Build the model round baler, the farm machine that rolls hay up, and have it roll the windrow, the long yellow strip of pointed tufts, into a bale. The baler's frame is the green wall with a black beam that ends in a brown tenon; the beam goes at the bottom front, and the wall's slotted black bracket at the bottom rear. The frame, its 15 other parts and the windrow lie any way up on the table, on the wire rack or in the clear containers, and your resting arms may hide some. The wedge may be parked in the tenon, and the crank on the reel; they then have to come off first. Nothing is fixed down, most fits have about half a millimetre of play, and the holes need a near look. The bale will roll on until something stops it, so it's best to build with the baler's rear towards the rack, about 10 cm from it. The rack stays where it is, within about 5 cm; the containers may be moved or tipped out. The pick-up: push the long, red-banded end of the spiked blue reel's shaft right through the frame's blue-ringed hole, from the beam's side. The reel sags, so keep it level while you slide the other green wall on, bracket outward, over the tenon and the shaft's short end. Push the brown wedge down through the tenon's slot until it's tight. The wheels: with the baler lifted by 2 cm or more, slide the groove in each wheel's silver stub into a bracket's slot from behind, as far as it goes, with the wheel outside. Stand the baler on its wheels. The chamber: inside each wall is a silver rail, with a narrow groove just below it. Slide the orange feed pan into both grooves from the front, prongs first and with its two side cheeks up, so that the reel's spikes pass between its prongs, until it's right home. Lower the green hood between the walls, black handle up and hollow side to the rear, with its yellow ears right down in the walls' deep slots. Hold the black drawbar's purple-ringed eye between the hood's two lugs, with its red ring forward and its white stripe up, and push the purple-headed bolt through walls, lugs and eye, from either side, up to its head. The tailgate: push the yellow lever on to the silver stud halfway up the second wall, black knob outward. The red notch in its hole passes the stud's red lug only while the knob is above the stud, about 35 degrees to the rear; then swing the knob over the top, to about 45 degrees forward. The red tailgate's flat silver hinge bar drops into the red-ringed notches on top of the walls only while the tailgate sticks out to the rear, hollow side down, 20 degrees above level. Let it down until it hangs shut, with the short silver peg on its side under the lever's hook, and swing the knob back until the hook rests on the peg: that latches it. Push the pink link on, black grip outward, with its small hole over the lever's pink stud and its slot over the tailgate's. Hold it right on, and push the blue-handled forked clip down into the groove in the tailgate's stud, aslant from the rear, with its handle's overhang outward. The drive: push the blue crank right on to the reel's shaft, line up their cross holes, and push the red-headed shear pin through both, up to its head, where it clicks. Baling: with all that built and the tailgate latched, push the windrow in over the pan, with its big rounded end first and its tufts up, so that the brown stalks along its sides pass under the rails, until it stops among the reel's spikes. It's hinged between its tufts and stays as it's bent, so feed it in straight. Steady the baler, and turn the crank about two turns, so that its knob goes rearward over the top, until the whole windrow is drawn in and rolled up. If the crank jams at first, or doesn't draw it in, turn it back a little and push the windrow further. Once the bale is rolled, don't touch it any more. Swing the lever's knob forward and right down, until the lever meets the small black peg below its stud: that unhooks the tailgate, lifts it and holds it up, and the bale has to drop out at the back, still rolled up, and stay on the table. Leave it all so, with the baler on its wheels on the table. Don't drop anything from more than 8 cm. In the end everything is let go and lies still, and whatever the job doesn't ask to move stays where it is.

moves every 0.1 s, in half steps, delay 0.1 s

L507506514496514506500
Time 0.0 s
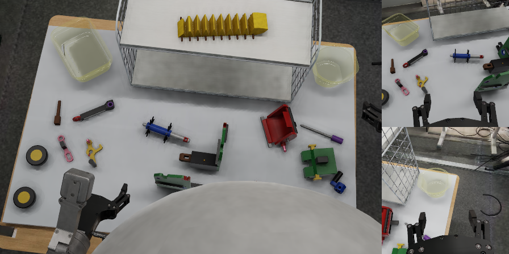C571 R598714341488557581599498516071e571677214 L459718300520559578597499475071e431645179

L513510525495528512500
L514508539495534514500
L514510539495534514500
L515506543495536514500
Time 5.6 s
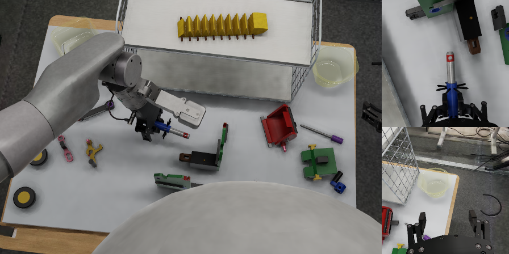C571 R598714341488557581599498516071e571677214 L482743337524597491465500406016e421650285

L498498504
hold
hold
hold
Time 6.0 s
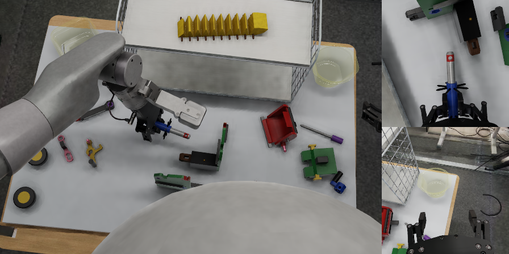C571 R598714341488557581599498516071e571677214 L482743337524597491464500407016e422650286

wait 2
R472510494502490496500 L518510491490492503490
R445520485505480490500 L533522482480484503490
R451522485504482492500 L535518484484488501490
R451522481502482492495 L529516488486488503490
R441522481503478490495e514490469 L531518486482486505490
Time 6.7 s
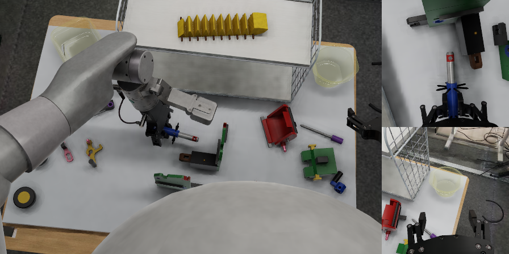C571 R590716339482555582596492527070e571677210 L487746334523596484473490404016e428651288

R435526478503478490500e516490467 L539518486482486503490e553498523
R436528476503480490475 L535512490484486503490e547492521
R434528474505478490476 L526510496488490505490
R432526476505478490484 L530506492488490503490
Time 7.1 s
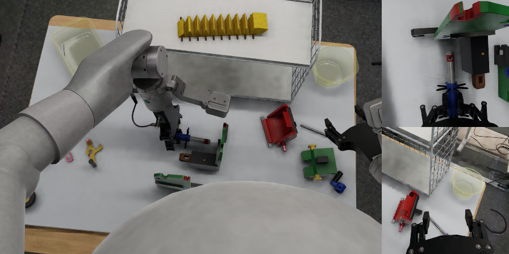C571 R577721335473553580590484541053e573675205 L494749332523594475483478404016e438652291

R434528476503480488473 L518504493492494502490
R432528476503478490475 L508500498
R432526476503478490484e513492485
R434528476503478490476 Le498488508
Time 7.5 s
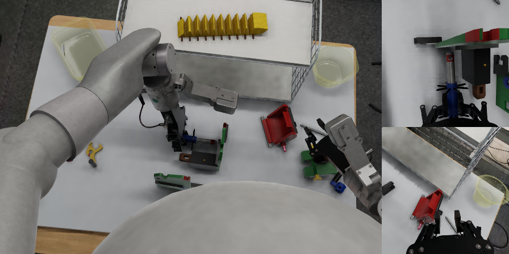C571 R563725331465553578581475553022e573674202 L496750331522593471487474404016e443651292

R432528474505478490479 Le497486510
R437526478505480490489 L492500504
R435526478503478488500
R435526480505476488500
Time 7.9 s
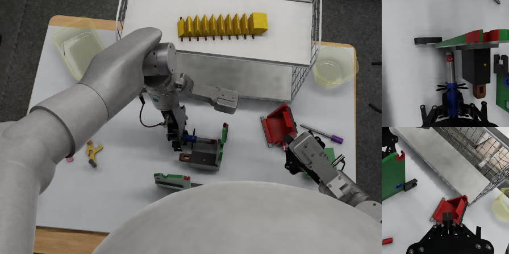C571 R550730327458553574570467563000e575673200 L496750331522593472487474404016e443650293

R443522483505478490500
R443524487505476490500
R443524489505476488500
R455518493503480490500
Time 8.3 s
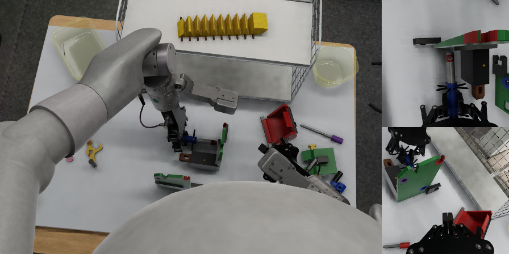C571 R537735323450554568555459573000e576673202 L496750331522593471487473404016e443650294

R462514496506482492500 Le499486510
R468516498506482492500 Le499486510
R470516500504484492500 L494502504
R478512501504486492500
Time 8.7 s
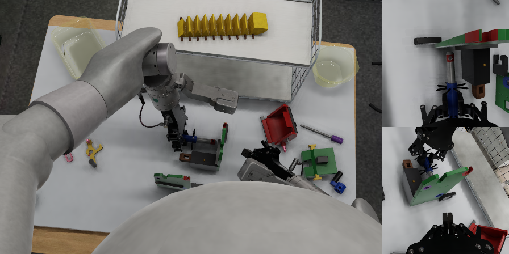C571 R529739322445555563543454578000e577674205 L496750332522593472487474404016e443648295

R482508503504486494500 L506500494
R486508505504488494500 L504500496
R490508505504490494500
R490508505502490496500
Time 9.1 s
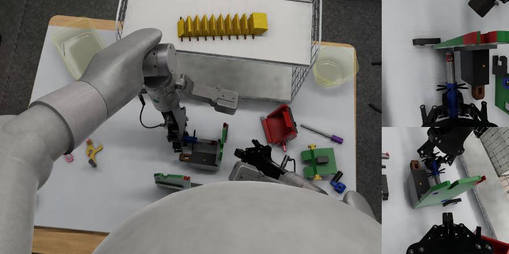C571 R526740322442556559534450580000e578675209 L497750331522593471487473405016e443648295

R490508505502490496500
R490506505502490494500 Le498488508
R492506502502492496500 Le499486510
R496504502 L494500504
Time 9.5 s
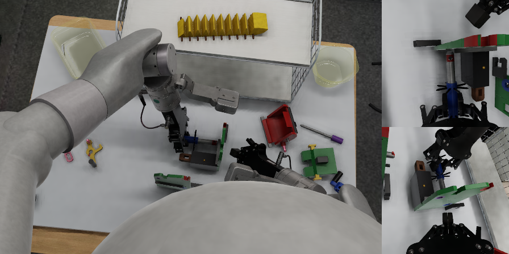C571 R524742323440557556527448581000e579675212 L497750331523593471487473404016e443647295

hold
L502500498
L502500496
hold
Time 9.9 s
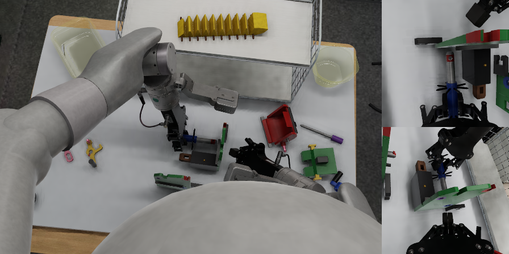C571 R523742323440557556526448581000e579676213 L497750331522593471487473404016e443647296

hold
hold
hold
hold
